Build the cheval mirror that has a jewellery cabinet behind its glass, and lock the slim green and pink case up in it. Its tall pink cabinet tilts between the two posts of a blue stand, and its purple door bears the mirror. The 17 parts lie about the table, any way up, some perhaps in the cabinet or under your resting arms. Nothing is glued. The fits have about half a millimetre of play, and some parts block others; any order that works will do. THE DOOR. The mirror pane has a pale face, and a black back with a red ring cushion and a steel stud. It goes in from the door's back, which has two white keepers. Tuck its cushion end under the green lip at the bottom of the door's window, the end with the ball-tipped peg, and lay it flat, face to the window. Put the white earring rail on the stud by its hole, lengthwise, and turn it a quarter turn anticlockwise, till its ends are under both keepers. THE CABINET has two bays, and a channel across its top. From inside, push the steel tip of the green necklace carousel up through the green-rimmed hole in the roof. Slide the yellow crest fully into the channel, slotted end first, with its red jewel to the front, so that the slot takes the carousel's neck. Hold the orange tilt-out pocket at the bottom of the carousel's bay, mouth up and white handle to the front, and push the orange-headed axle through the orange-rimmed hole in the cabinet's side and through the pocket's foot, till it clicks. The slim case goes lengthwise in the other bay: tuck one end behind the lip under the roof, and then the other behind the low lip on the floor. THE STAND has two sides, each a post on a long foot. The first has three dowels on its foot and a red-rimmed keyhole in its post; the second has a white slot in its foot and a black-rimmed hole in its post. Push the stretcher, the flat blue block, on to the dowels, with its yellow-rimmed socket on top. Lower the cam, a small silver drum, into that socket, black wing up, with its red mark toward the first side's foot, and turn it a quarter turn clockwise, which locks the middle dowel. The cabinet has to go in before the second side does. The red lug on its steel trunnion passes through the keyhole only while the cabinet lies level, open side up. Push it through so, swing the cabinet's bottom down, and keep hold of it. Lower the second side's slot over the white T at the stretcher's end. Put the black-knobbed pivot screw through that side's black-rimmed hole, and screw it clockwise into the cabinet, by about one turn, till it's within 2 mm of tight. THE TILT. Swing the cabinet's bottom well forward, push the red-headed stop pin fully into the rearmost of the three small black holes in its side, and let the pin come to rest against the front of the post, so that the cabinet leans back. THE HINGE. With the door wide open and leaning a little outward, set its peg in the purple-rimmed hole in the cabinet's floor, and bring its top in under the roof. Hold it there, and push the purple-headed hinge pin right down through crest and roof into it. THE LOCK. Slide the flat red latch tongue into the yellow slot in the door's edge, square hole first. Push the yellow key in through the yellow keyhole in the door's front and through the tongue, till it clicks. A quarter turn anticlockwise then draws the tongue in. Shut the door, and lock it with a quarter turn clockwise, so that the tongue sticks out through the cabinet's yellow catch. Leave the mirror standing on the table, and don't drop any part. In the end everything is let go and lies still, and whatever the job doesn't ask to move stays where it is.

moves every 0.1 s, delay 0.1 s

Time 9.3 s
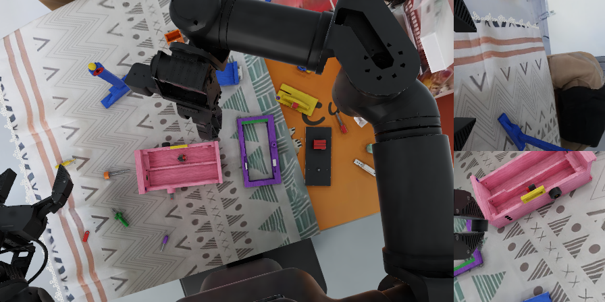C588 R492682264515594468533526591018e545600275 L393677248493559580600501508108e436660128

R522497531502478499490e488439496
R527496537501472499490e496451497
R530495541501468499490e504457498
R531493543501466499490e509457498
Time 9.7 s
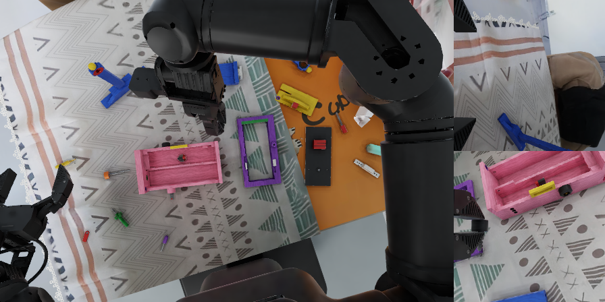C588 R497685269520594472517525595018e544588275 L393677248493559580600501508108e436660128

R532491542501463498490e512456497
R535491541500462498490e516458497
R536493535500463497490e519464497
R537496529500467496490e520474498
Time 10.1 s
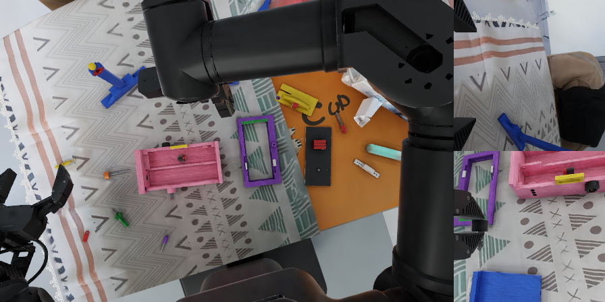C588 R505684283527595483478523595018e548578275 L393677248493559580600501508108e436660128

R531501522500476497490
R522504520500481499490
R521505521500481499490
R521505520500481499490
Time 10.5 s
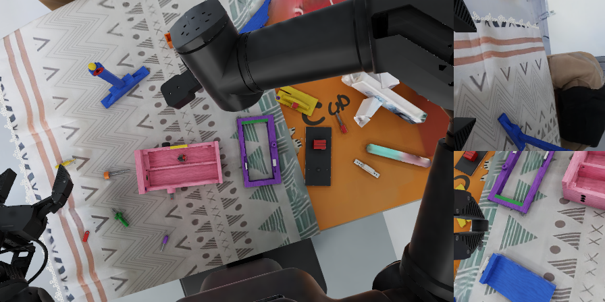C588 R514685292533594493449524582018e555571274 L393677248493559580600501508108e436660128

R522505520500482499490
R521506520500481499490e521500501
R521508520500481499490e522503501
R520511518500482500490
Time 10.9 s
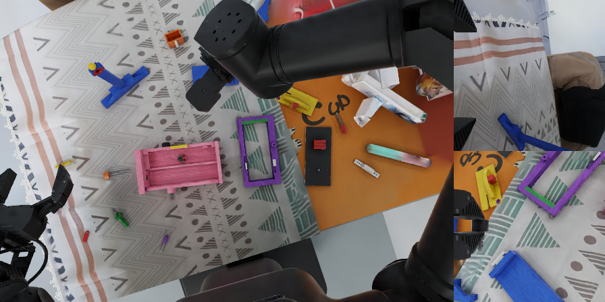C588 R521687300534594504427524564018e562570274 L393677248493559580600501508108e436660128

R521512518500482500490
R517520516500485500490
R514529513500489499490
R508527505500495499490
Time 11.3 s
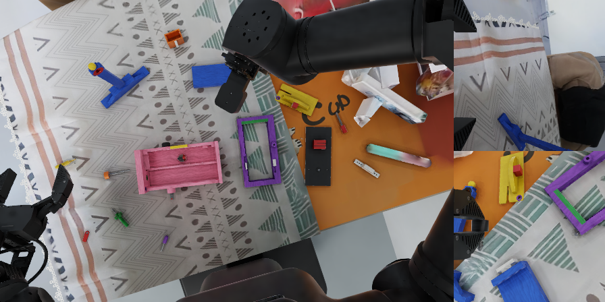C588 R527695307532594511414523546018e566572274 L393677248493559580600501508108e436660128

R504520501
R500509501500500499514
R501503501500500499511
R500501500500500500509e503504501
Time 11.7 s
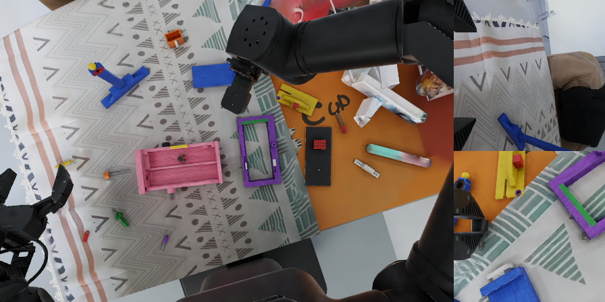C588 R528700307532594511414524546025e566576276 L393677248493559580600501508108e436660128

Re503504501
hold
hold
hold
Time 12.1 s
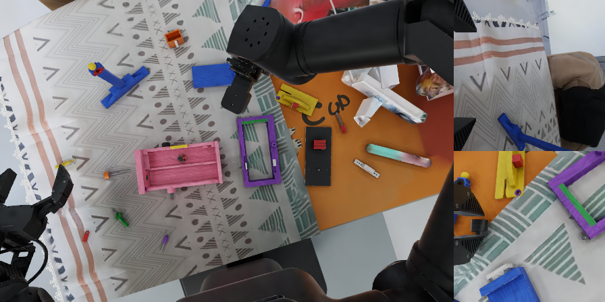C588 R528700307532594511414524546027e566575275 L393677248493559580600501508108e436660128

R498492499
R495483498
R489471498
R487465498
R490477500
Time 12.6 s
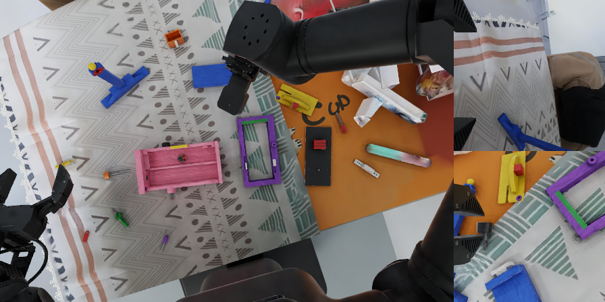C588 R525690305533594511414525546027e567572275 L393677248493559580600501508108e436660128

R496491501
hold
hold
hold
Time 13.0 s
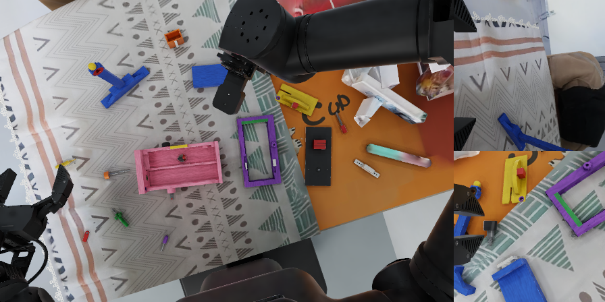C588 R524688305532594511414524546027e566569274 L393677248493559580600501508108e436660128

hold
R490495491499496501500
R480489481497492501500
R474485476496490502500
R482491486498494502500
R483494485499494502500
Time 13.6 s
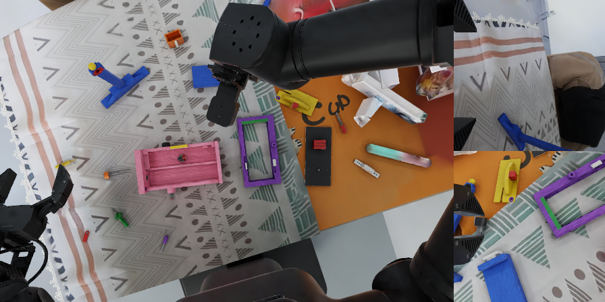C588 R517684298529595511410523536027e565567273 L393677248493559580600501508108e436660128

R478494478498492502500
R471493473497490503500e494501501
R481496484498494502500e497504501
R483498482497494502500
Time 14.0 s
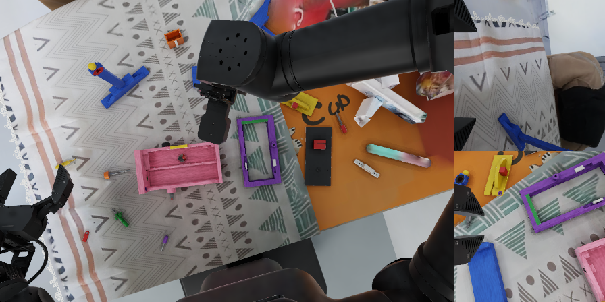C588 R509682290525596510406522526027e563566273 L393677248493559580600501508108e436660128

R478498477497492503500
R473497472496490503500
R483499482498494502500
R483500482498494502500
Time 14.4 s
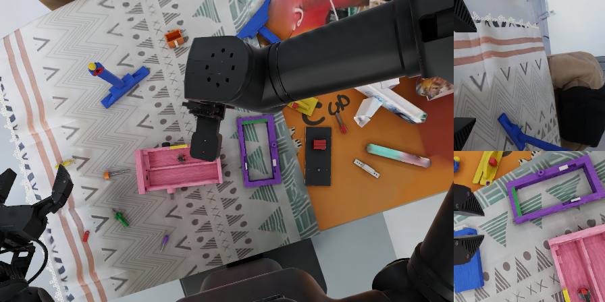C588 R501681282521597509403519516027e560567273 L393677248493559580600501508108e436660128

R477501476497492503500
R472500471497490504500e490510503
R483500481498494502500e496509503
R483502481497494503500
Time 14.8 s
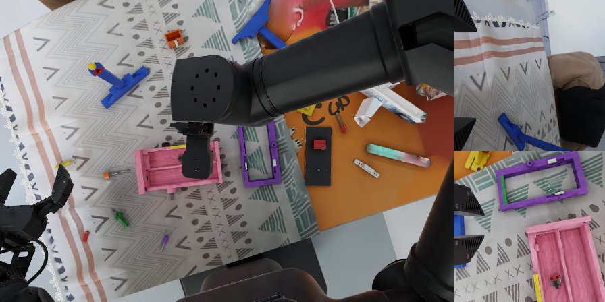C588 R493681274517598507402516506027e557568273 L393677248493559580600501508108e436660128

R478503477497493504500
R473503472497491505500
R483502481498494503500
R484503481498494503500e494513503
